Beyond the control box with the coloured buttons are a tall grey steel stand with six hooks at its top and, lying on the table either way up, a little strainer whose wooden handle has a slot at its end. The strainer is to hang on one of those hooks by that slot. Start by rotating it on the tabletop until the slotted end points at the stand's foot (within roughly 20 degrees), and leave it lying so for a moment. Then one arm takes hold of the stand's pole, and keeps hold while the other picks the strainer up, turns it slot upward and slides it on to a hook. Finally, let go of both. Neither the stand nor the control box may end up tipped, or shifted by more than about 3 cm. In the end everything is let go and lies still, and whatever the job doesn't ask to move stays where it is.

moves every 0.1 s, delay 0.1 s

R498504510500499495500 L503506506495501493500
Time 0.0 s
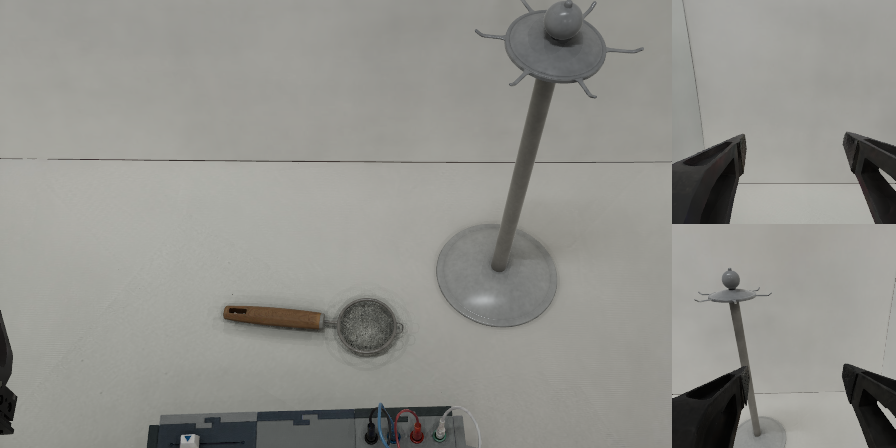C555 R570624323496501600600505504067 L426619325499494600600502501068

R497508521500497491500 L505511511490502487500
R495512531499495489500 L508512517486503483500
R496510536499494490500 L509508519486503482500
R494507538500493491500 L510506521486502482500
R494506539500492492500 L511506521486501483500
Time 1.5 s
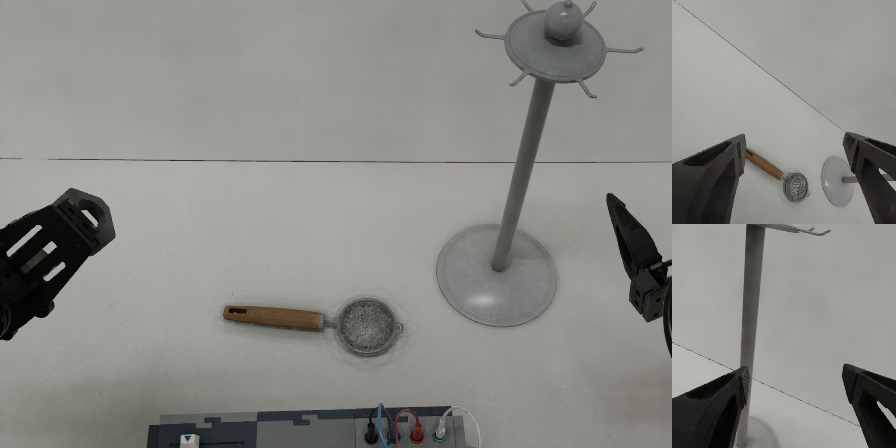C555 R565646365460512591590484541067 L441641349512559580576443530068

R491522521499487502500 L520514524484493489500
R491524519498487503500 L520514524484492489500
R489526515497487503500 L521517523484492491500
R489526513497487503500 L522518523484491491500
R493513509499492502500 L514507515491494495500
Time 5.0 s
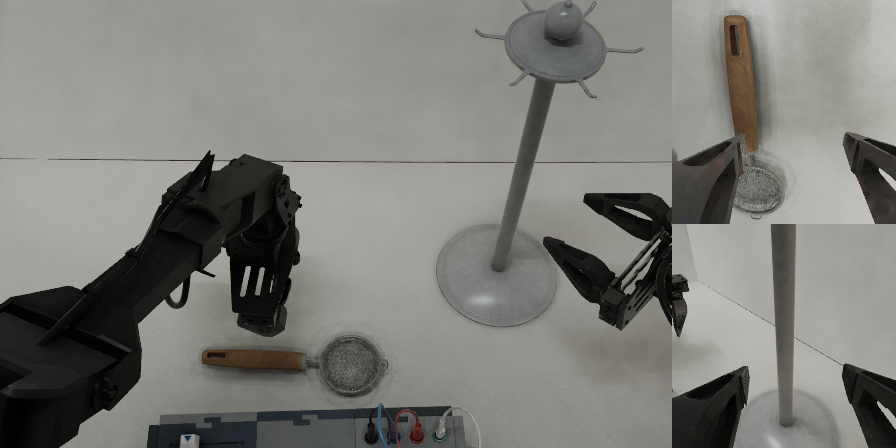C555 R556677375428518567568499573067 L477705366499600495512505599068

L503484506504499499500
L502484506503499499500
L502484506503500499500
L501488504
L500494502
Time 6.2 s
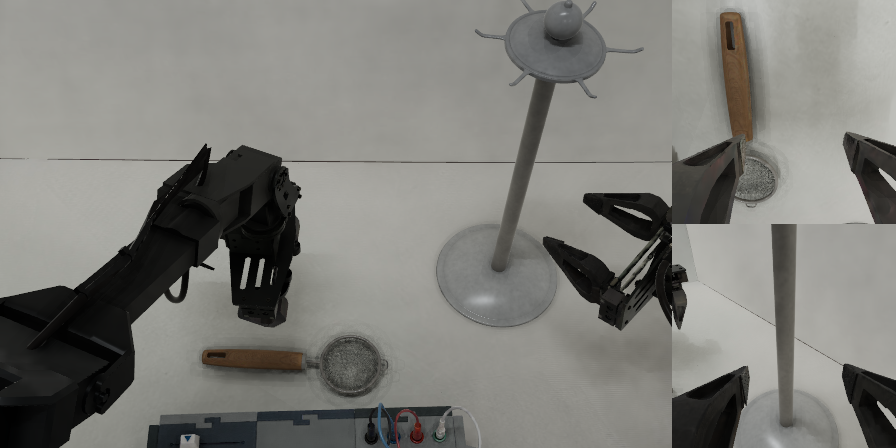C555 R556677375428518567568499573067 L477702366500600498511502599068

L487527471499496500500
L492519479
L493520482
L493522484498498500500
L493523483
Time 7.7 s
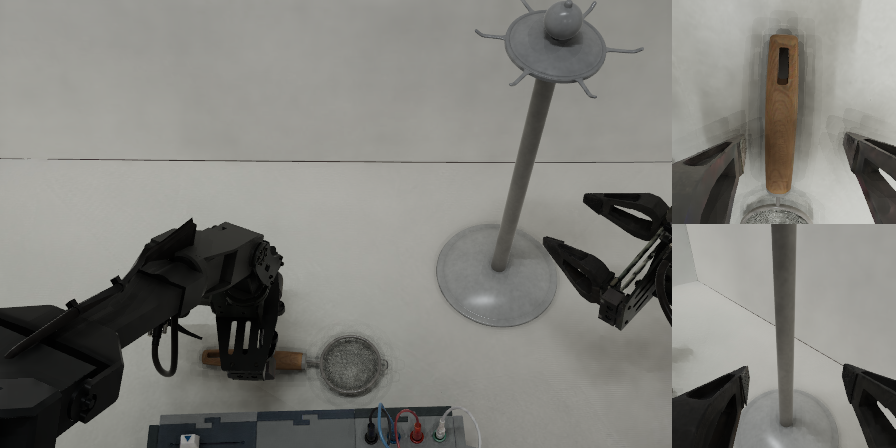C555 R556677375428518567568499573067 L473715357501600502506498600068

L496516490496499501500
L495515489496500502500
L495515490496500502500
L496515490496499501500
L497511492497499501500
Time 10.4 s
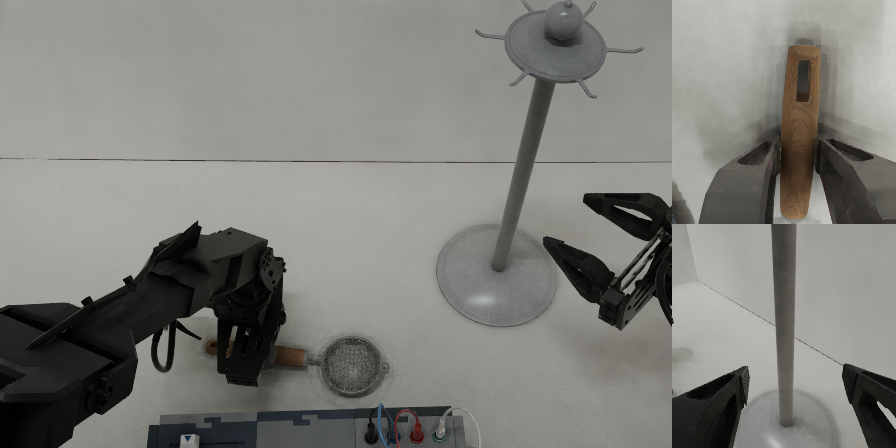C555 R556677375428518567568499573067 L473720357500600497518503598021

L497499523501512499490
L497499524501512500490
L496499517501506500490
L496499516501505500490
L495499516501506500490
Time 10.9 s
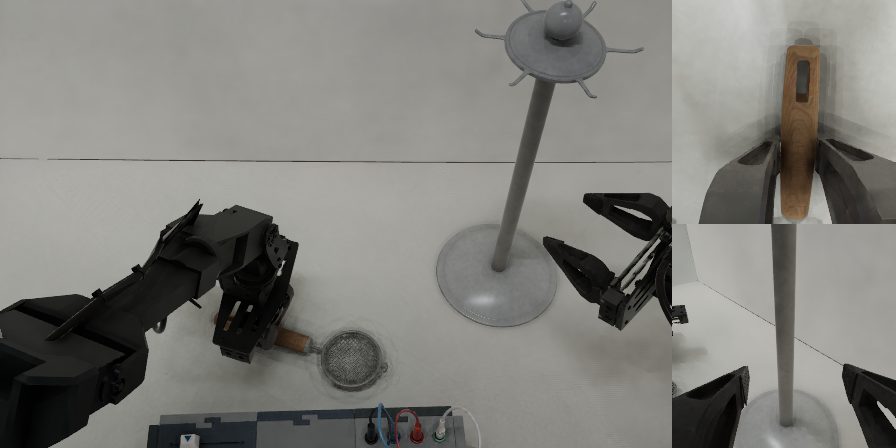C555 R556677375428518567568499573067 L474720364500600497535503594021

L494499516501506500490
L494499516501505500490
L493499516501505500490
L494499515501505499490
L493499514502504500490
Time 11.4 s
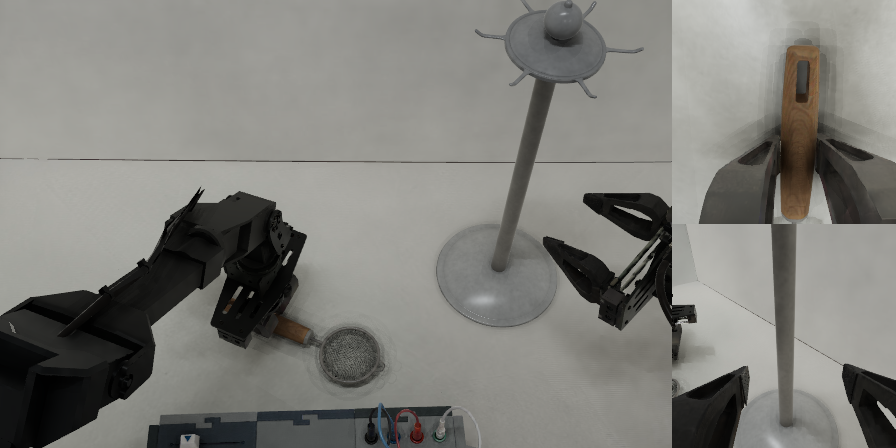C555 R556677375428518567568499573067 L474720367500600497545503589021

L493500511502518500490
L493499509501533500490
L494499507501545500490
L495499506501550499490
L497499505501552499490
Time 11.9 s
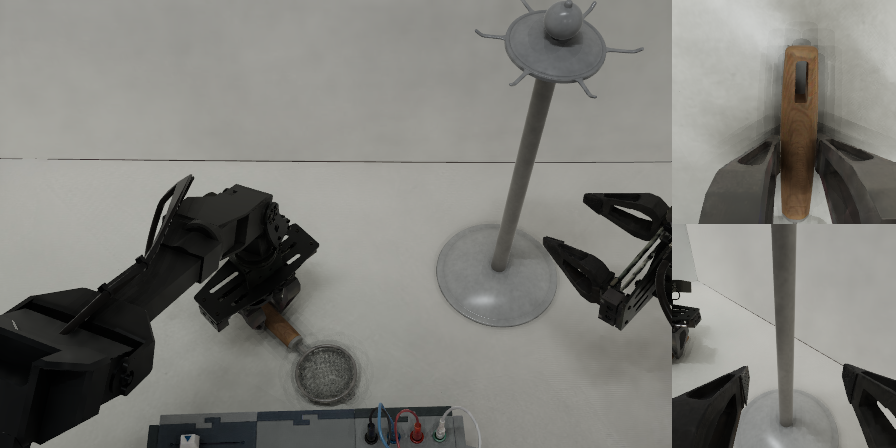C555 R556677375428518567568499573067 L473720369500600497580502560021

L497499505501553499490
L499499505502553499490
L500498505502553499490
L501498504502553499490
L502498504502553499490
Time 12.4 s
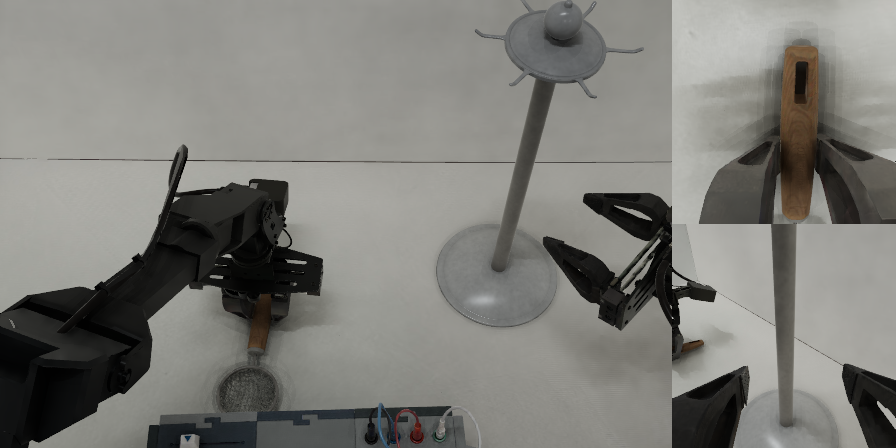C555 R556677375428518567568499573067 L472720370500600497598500478021

L502498503501553500490
L501498503501553500490
L502498504501550499490
L503498504501547499490
L504498504501538498490
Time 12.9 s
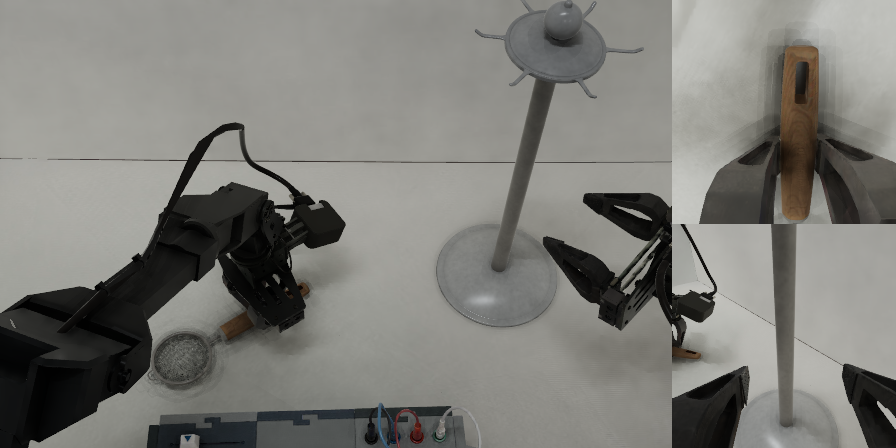C555 R556677375428518567568499573067 L471720370499600497549498413020

L504498504502531498490
L504498504502517498490
L504499503501506499490
L503498502
L504498501
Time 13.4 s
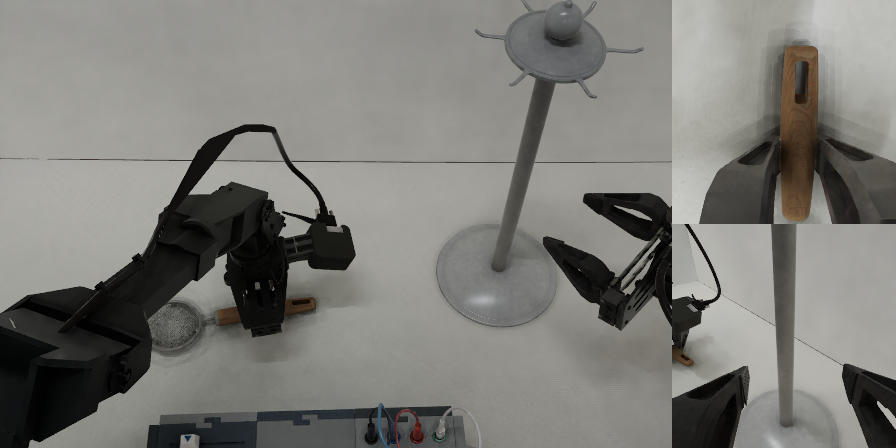C555 R556677375428518567568499573067 L471720371499600498517498402020

L504498501
L503498502
L503498502
L503498502
L503499501
L502499501
L502499501
L502499501
L502499501
hold
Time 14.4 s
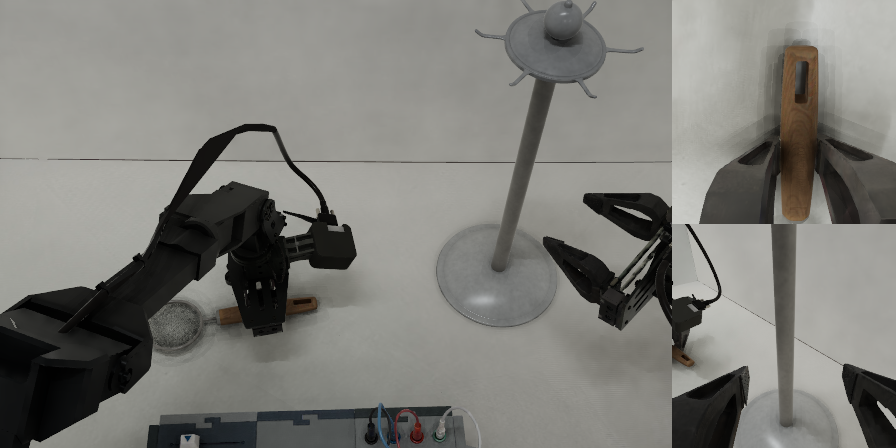C555 R556677375428518567568499573067 L472720371500600498517498401020

hold
hold
L498499501
L498499501
L498499501
L498499501
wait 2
R490502507 L500500500500500500531
R478505514 L500500500500500500531
R480504512 L500499501500500500526
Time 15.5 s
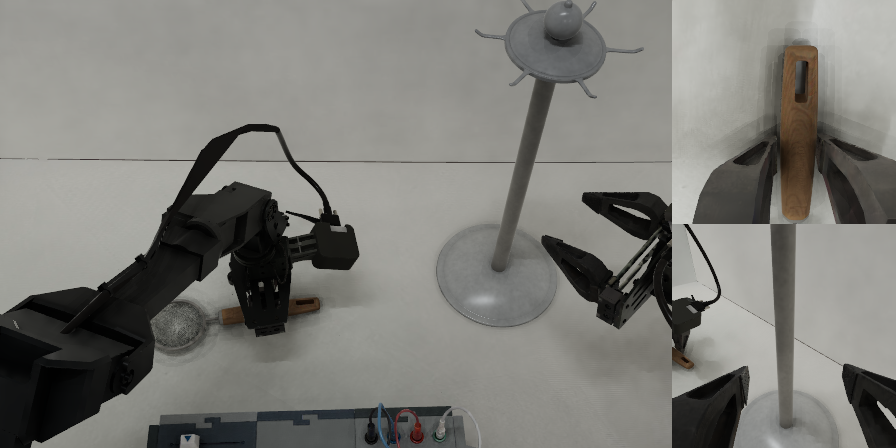C555 R555676376428517568569499573067 L472720371500600498517498401034

R479507513 L500500500500500500507
R484507515
R483508516
R487506511
R491506510
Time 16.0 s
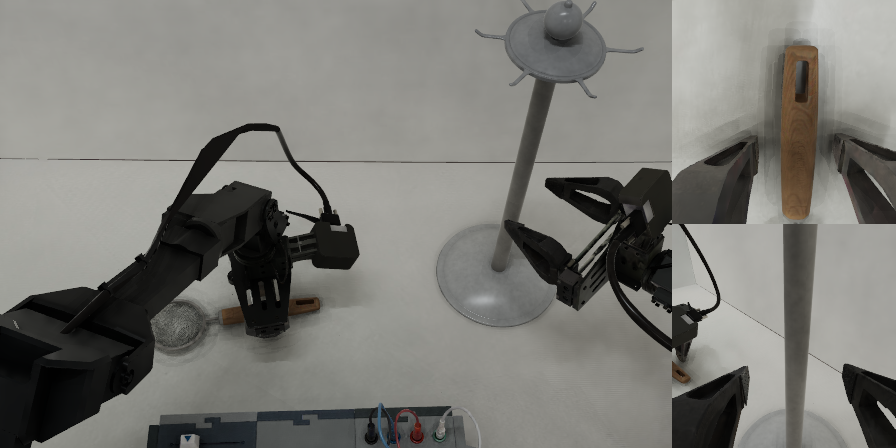C555 R546678382428517567568499573067 L472720371500600498517498401050

R493506510
R493506510
R491506508
R493505508
R493505508
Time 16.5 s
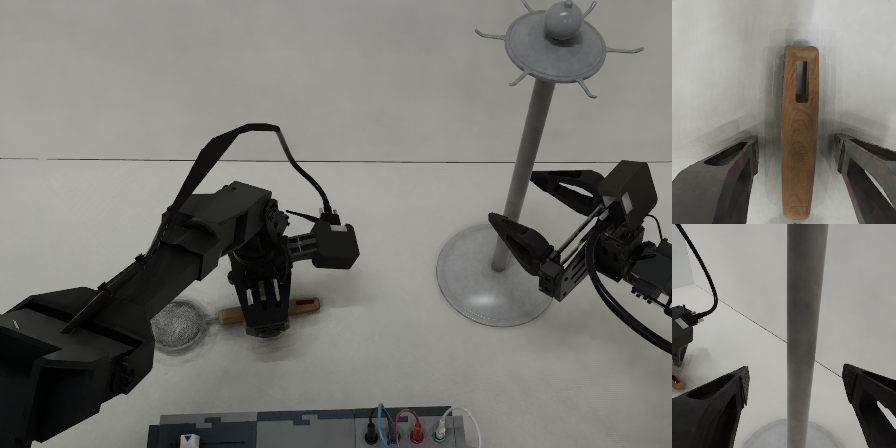C555 R543678385428517567568499573067 L472720371500600498517498401050

R494505508
R494505507
R496504505
R498503504
R500503503
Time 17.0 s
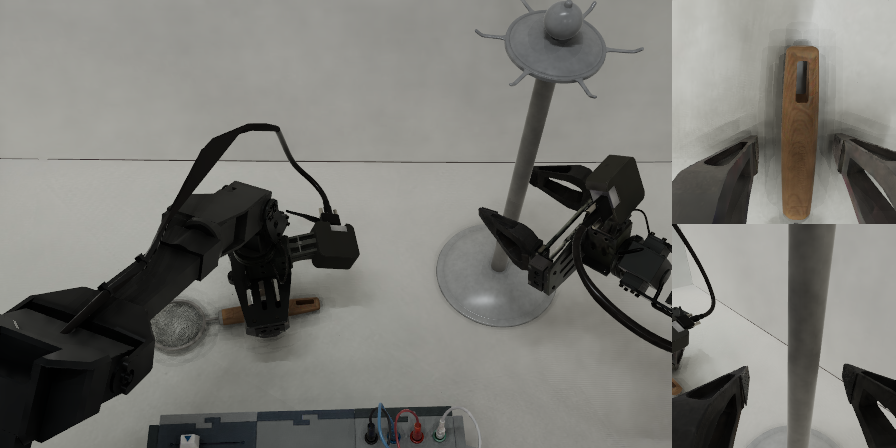C555 R541679387428517567568499573067 L472720371500600498517498401050

R499503502
R499504502
R499502502
hold
hold
hold
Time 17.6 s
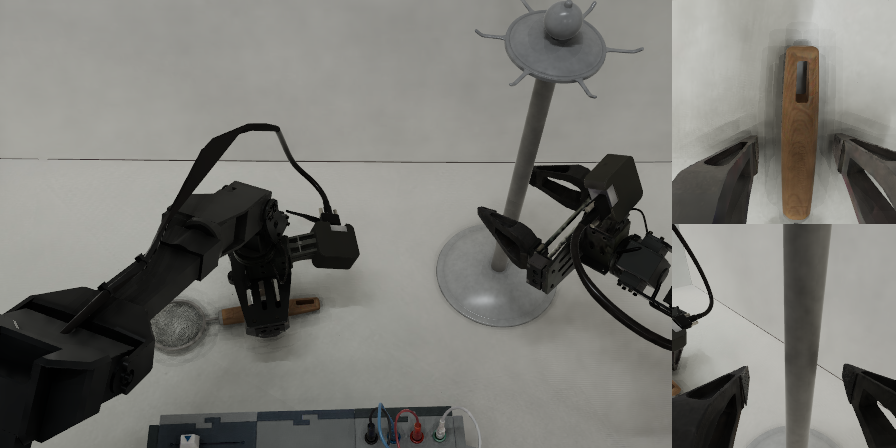C555 R540680387428518567568499573067 L472720371500600498517498401050

hold
R500501500499500500460
R500501500499500500460
R500500499500500500460
R500500500500500500465
R500500500500500500478
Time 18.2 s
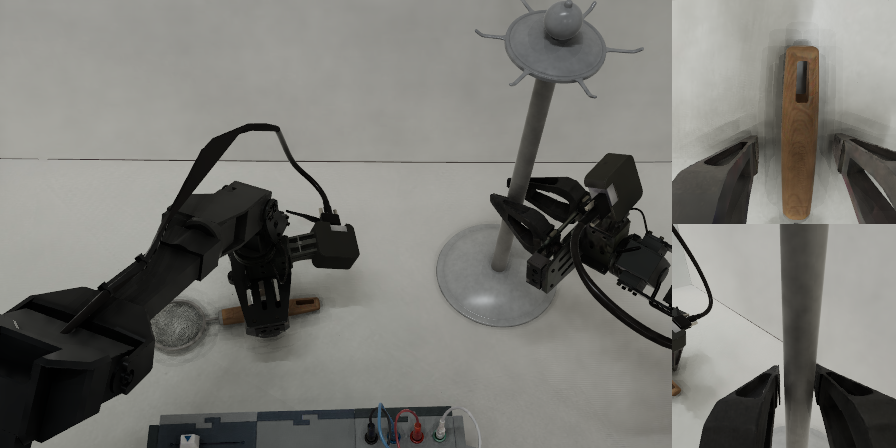C555 R540680387428518567568500573019 L472720371500600498517498401050

R500500500500500500485
R500500500500500500485
R500500500500500500485
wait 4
L500500500500500500460
L500500500500500500460
L500500500500500500463
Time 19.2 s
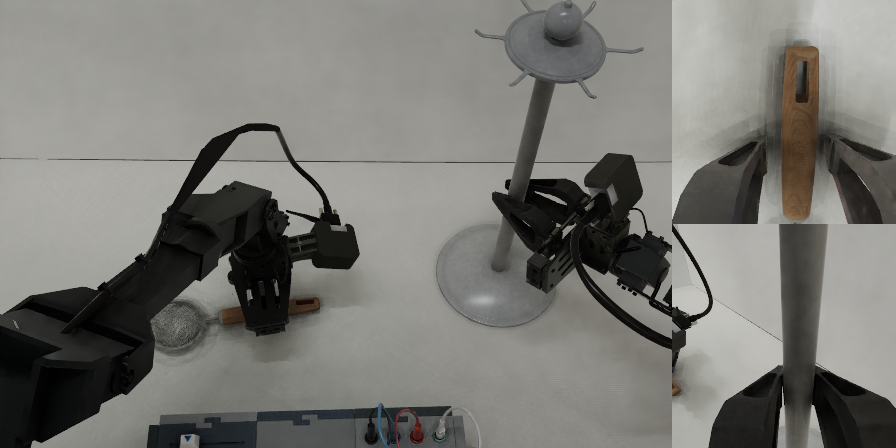C555 R540680387428518567568500573016 L472720371500600498517498401029

L500500500500500500481
L500500500500500500481
L500500500500500500481
L513482503508498496490
L526464507515497493490
L535453508520494490490
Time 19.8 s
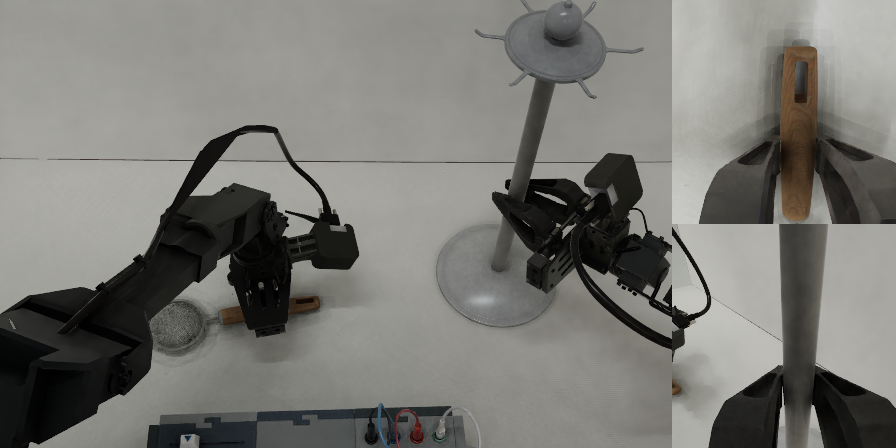C555 R540680387428518567568500573016 L473719371501600502518502402021

L540450508521493488490
L538456505520492487490
L534458504519492485490
L532460502518491484490
L531461500518491483490
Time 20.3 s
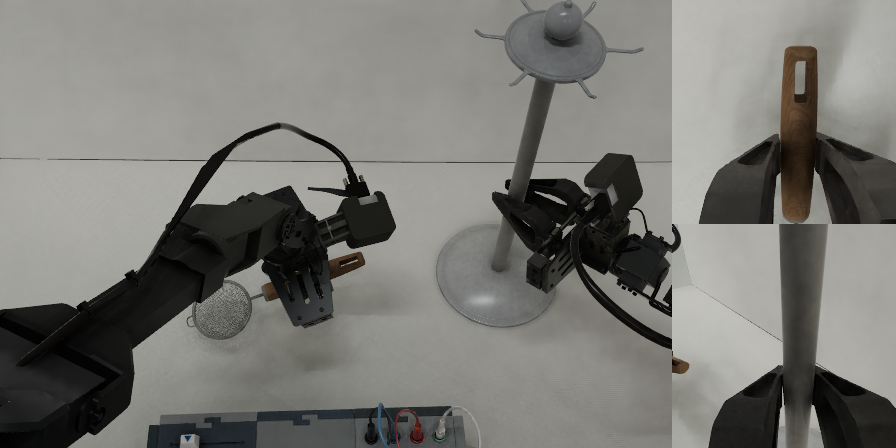C555 R540680387428518567568500573016 L488702374516594531532525408021

L531462498516492482490
L531462496516493482490
L530462496515492480490
L530463495514493480490
L529462495513494479490
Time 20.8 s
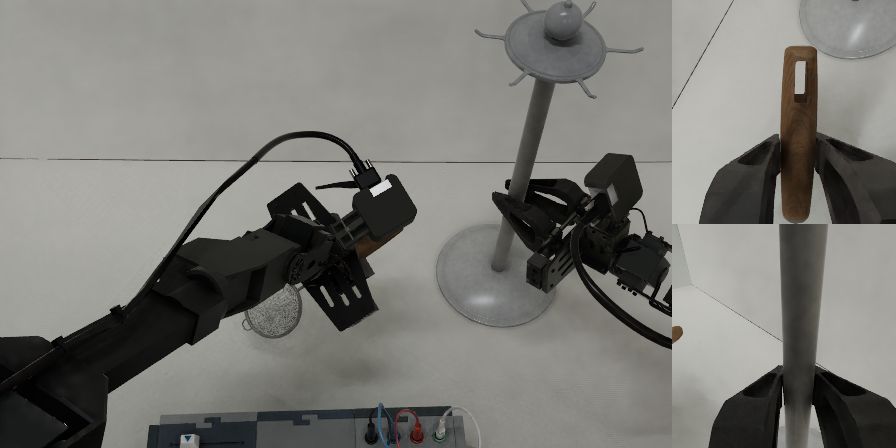C555 R540680387428518567568500573016 L500689373533577554550534420021

L528461494513494478490
L526460494512495477490
L526458494512496477490
L526457493512499478490
L526457492512501479490
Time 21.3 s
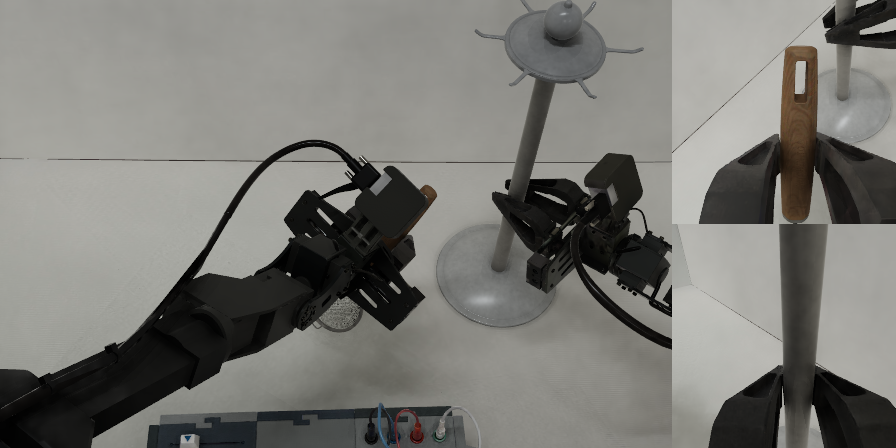C555 R540680387428518567568500573016 L511674371548553569569526432021

L526455492512501478490
L524455492511500477490
L523453491510500476490
L521452491510501476490
L520451490509502476490
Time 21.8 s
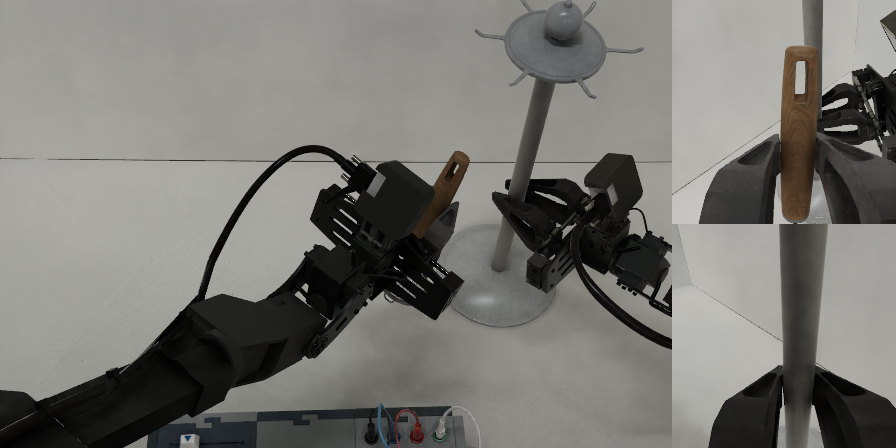C555 R540680387428518567568500573016 L521657368561524576575513436021

L519450491510502477490
L512465493507502485490
L507479496504501492490
L502488499502500496490
L502490499501500497490
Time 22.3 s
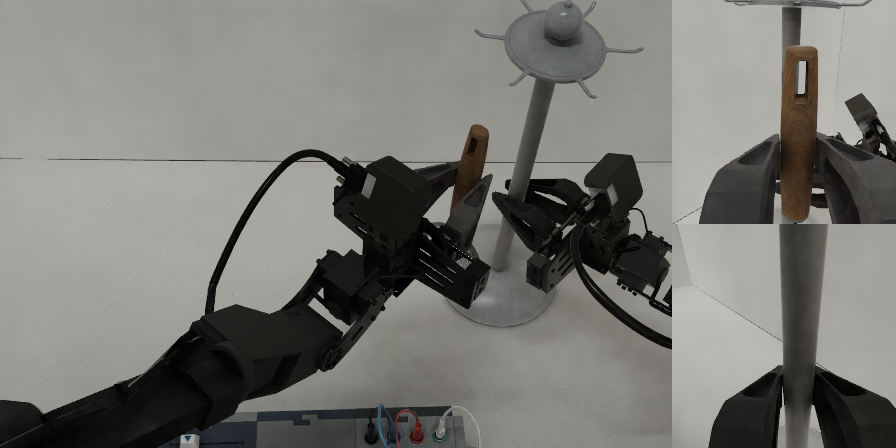C555 R540680387428518567568500573016 L527645366565504576576501435021

L502491499
L502491499
L502492499
L502494500
L501497501
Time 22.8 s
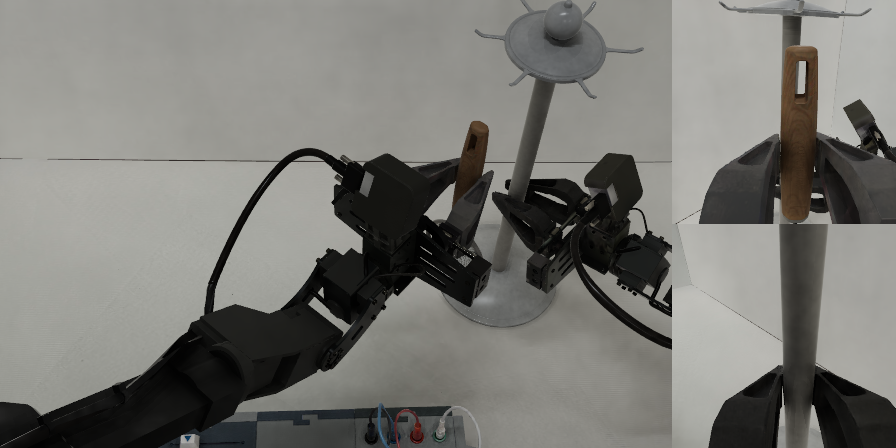C555 R540680387428518567568500573016 L527644366565503576576500435021

L501497500
hold
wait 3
L501494501
L501486502
L502482503
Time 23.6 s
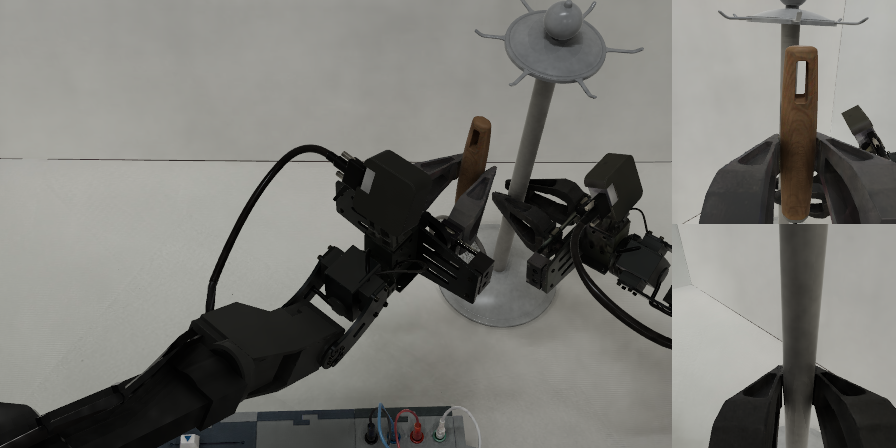C555 R540680387428518567568500573016 L527641366565502576576500435021

L503482503
L503483504
L504483505
L505489506
L506495506
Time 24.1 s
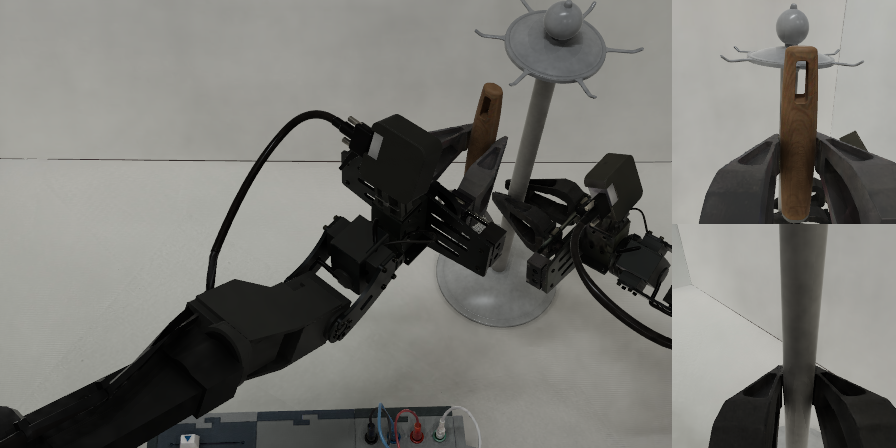C555 R540680387428518567568500573016 L529633368565501576576500435021

L506499506
L506504507
L506507506
L503511505
L503512503
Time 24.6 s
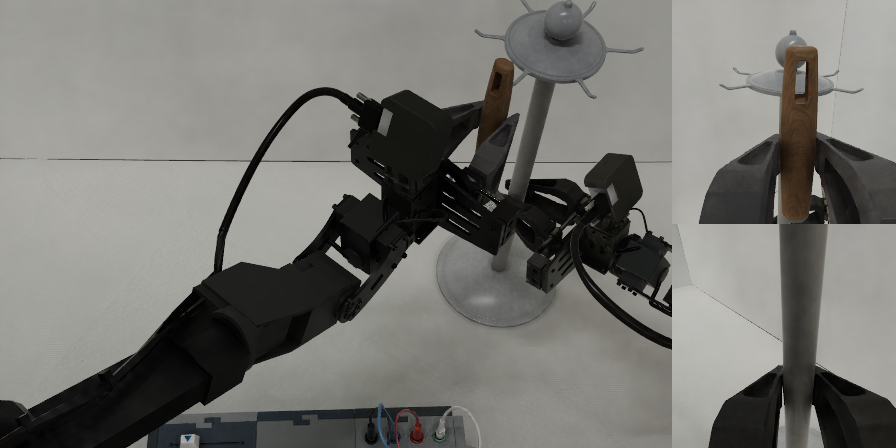C555 R540680387428518567568500573016 L530629370565499576576500435021

L502513502
L502513502
L502512502
L502513502
L501509502
L501505501
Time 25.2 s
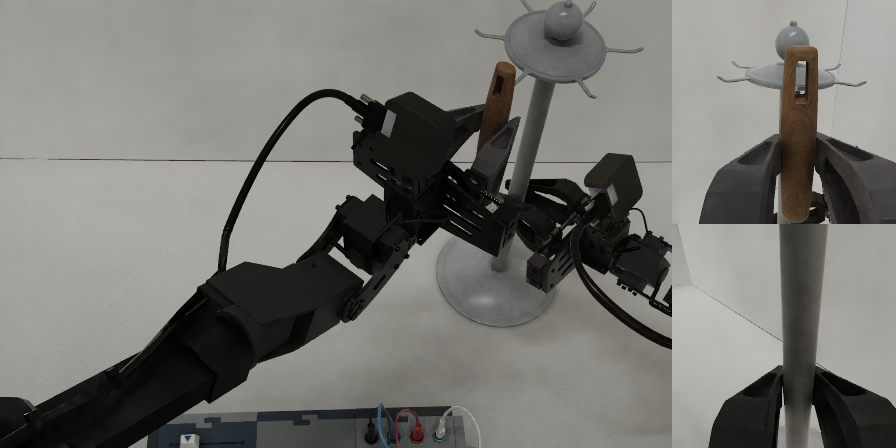C555 R540680387428518567568500573016 L531631370565501576576500435021

L500503501
hold
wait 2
L500502501
L502503501
L503503502
